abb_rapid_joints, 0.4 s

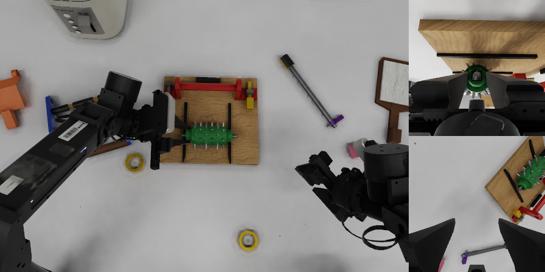R joints 11 63 52 -55 -19 56, 231 -201 118, 30 40 -87, 58 65 50, 62. L joints -20 109 68 -26 46 60, 336 48 47, 1 -76 -64, 100 1 -1, 28. Camera 160 5 759, 24 0 -97, 2 -100 0
T_ROB_R: MoveAbsJ [10.8,63.3,52.4,-55.5,-19.3,55.8], vmax, fine, tool0;
T_ROB_R: g_MoveTo 61.8;
T_ROB_L: MoveAbsJ [-20.0,108.9,67.8,-26.3,46.2,59.8], vmax, fine, tool0;
T_ROB_L: g_MoveTo 27.7;

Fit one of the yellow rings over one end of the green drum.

T_ROB_R: MoveAbsJ [20.2,75.5,58.1,-63.3,-20.3,53.1], vmax, fine, tool0;
T_ROB_R: g_MoveTo 62.5;
T_ROB_L: g_MoveTo 0.0;
